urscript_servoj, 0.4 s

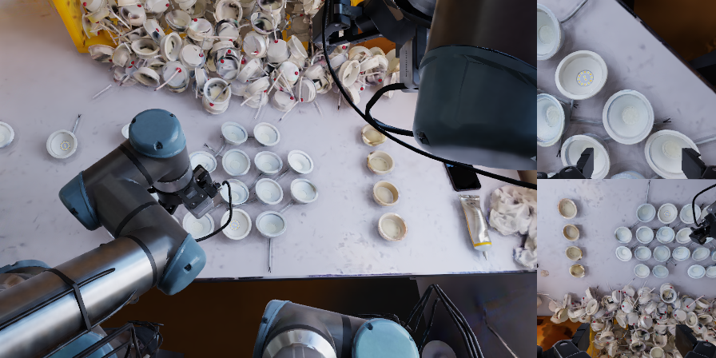R joints 76 -123 93 -87 -83 -12, 350 -160 527, 45 1 -89, 0 100 1, 87. L joints 44 -106 141 -125 -90 -89, 310 110 90, 1 0 -100, -68 73 -1, 88. Camera 1 3 861, 44 -10 -89, -5 -100 8
servoj([1.3261, -2.1389, 1.6234, -1.5101, -1.4542, -0.2171]) # right
rq_move(0) # right
servoj([0.7682, -1.8444, 2.4555, -2.1878, -1.5664, -1.5544]) # left
rq_move(0) # left

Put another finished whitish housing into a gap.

rq_move(1) # right
servoj([1.3034, -1.8537, 2.4662, -2.1831, -1.5724, -0.9657]) # left
